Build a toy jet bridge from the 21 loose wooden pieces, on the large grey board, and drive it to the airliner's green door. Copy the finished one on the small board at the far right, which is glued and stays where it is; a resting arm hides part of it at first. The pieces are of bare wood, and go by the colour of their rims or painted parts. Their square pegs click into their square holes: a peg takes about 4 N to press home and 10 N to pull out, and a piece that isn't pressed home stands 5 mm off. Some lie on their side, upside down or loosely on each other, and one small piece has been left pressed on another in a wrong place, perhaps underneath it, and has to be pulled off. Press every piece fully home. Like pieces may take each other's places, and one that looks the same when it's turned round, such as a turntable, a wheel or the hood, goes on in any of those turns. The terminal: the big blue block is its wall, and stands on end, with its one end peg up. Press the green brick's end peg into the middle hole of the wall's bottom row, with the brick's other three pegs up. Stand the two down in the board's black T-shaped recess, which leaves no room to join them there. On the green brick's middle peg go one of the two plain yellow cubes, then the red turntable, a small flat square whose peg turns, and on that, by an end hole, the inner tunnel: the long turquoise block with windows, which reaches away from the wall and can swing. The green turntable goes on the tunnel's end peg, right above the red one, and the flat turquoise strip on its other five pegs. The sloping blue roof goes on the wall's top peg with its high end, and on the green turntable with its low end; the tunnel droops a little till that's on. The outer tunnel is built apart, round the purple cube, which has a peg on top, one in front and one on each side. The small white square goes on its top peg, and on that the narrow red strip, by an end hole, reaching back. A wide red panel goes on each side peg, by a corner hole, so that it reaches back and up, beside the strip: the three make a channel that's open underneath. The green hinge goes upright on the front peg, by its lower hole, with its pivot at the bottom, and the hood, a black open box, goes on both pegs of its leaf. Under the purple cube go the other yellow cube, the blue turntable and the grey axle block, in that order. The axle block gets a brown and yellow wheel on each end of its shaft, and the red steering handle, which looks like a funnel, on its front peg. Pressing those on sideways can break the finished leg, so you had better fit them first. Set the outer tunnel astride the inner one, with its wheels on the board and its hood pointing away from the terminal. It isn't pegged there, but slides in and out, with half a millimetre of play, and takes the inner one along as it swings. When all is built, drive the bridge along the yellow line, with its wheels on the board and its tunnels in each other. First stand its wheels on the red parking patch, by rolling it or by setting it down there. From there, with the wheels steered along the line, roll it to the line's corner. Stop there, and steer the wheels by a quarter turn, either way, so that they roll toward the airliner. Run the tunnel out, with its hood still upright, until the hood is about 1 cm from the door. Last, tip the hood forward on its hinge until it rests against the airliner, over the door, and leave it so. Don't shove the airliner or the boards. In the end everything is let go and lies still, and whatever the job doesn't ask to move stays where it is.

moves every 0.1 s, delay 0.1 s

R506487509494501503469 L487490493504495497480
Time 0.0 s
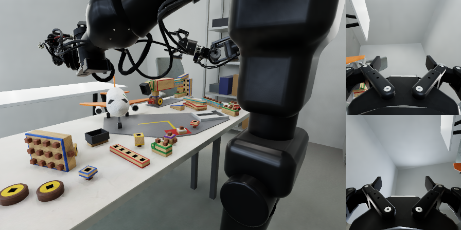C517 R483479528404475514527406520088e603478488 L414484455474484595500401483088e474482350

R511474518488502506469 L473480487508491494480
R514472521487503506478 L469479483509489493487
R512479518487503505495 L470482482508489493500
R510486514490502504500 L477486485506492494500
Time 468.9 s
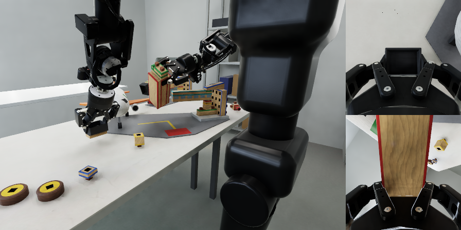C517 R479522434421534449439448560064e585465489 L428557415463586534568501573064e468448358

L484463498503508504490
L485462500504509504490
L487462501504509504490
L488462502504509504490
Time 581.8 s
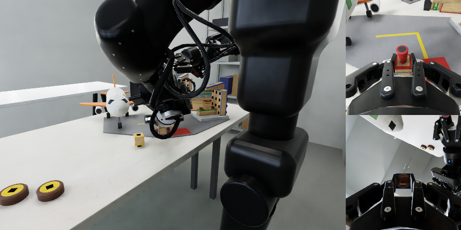C517 R484511432422525443438454564031e596474489 L489560435482551584597498522032e482491329

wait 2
L499485501501501501490
L499470501501502501490
R500500501 L497470500
L495470500503506504490
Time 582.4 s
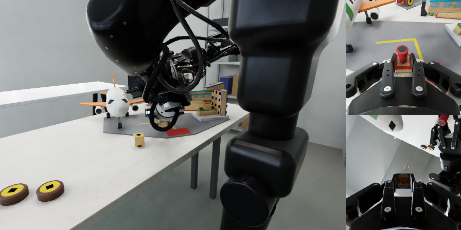C517 R484511432422525443438454564031e596474489 L489552436483550585598498520032e479488327

L494467500506511507490
L492475500505509506490
L493475499504509507490
L495468499505512508490
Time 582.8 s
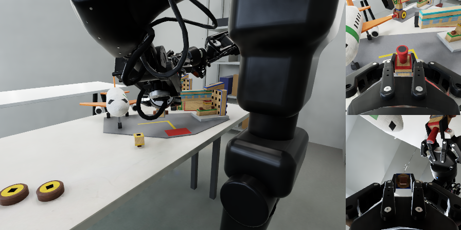C517 R484511432422525443438454564031e596474489 L489540436492543590600505506032e476481324

L494476499504508506490
L493476498503508507490
L497469497504513508490
L494475498503509506490
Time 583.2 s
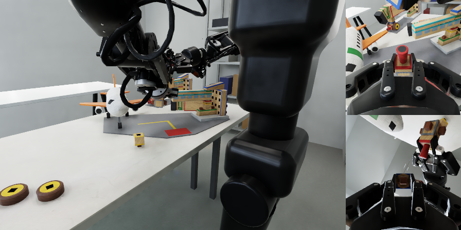C517 R484511432422525443438454564031e597474489 L489528435504537593598516489032e473472321

L494476497503508507490
L498469496503512508490
L494474497503508507490
L494474496503508508490
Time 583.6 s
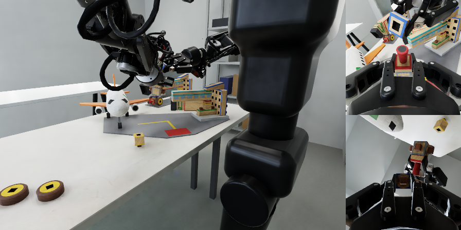C517 R484511432422525443438454564031e597474489 L488519434512534593595525479032e472465319

L498470493502511509490
L495473495502508507490
L496477495502507506490
L498478494502508506490
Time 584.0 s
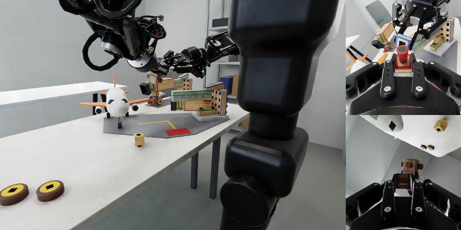C517 R484511432422525443438454564031e597474489 L489509431522533592588533467032e472459317

L496478495502507507490
L496483495501505506490
L497489497501503503490
L499491499501502502490
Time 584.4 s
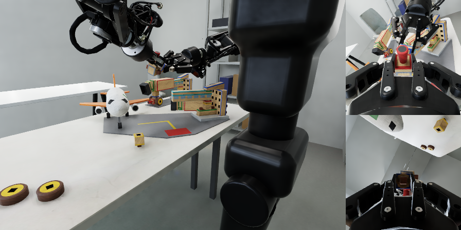C517 R484511432422525443438454564031e597474489 L489502429528533590582540460032e472455315

L500492500500502503490
L500491500500502503490
L501492500501503502490
L500495500
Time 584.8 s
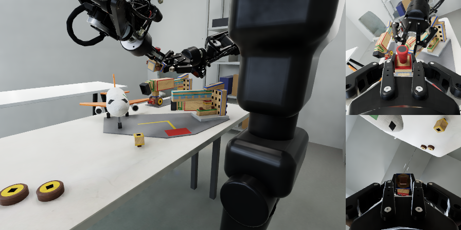C517 R484511432422525443438454564031e596474489 L489500429530533589580543457032e472454315

R498499497 L498498500
R496498495
R497497495
R498498497
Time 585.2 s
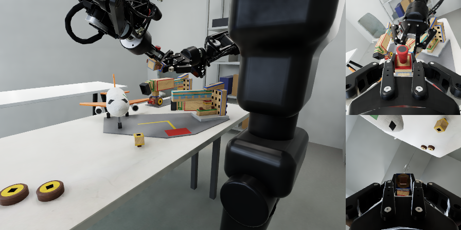C517 R484511431422525443438454564031e596474489 L489499429530533589579543457032e472453315

R499499498 Le499495501
R499499498 Le499495501
R499499498
hold
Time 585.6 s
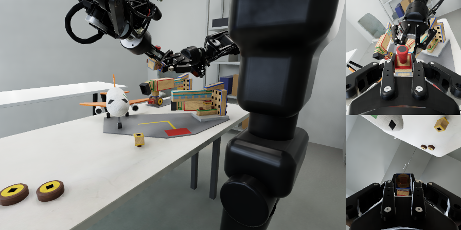C517 R483511431422525443438454564031e596474489 L489499429530533590579544457032e472452316

hold
hold
hold
hold
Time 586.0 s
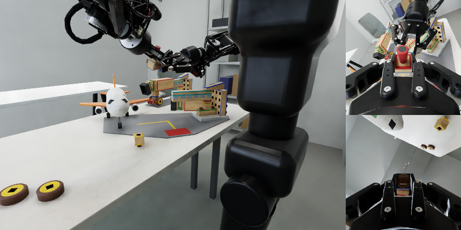C517 R483511431422525443438454564031e595474489 L489499429530533589579543457032e472452316

hold
R500499499 L501500501499500501490
R499498498 L502500502
R498498497 L503500502
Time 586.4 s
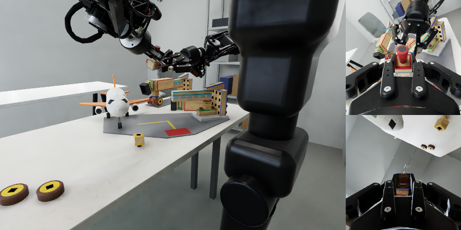C517 R483511430422525443438454564031e595474489 L489499430529534589579544457032e472452316

R497498497 L503501503
R498497499 L503503502
R499496501 L504504501
R499494501 L505505500
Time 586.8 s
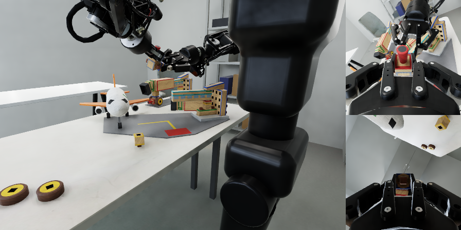C517 R482510430422526443438455564031e594473489 L489499430528534590579544458032e471452316

R500493501 L506506499
R500495500502499498490 L506504500497502501490
R500497500505498496490 L505503501494503503490
R498495500506497497490 L504501502493503505490
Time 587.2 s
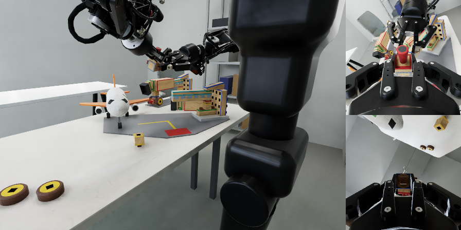C517 R483510430424531443435455562031e594471490 L489500430529537588578544455032e471452317

R498495500506497497490 L504501502493503505490
R499496499506497497490 L504500502493503504490
R499496498506498497490 L505500502494503504490
R499497497503499499490 L504499501496503503490
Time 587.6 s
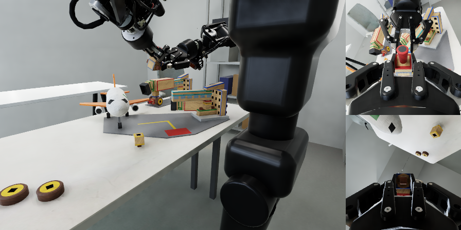C517 R483510431428540444431454556031e591468490 L489500431528547584574545450032e470450319

R500499497 L504499501e498492505
R500500497 L504500501e499493504
R500499498 L504499501
R500499498 L504499501
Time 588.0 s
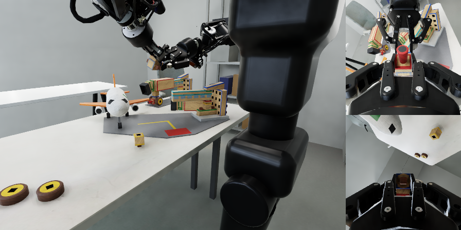C517 R482510431428540444431453555031e591467490 L490500431529549582572545448032e470448320

R500499498 L504500501
R500499498 L504500501
R500499498 L504500501
R500499498 L504500500
R500499498 L503500500
R500499498 L503500500
L502500500
L502500500
L502500500
L502500500
L502500500
L502500500
L502500500
L502500500
R500498497 L503499501
R501498496 L504499501
R501497494499499500490 L506499502501501499490
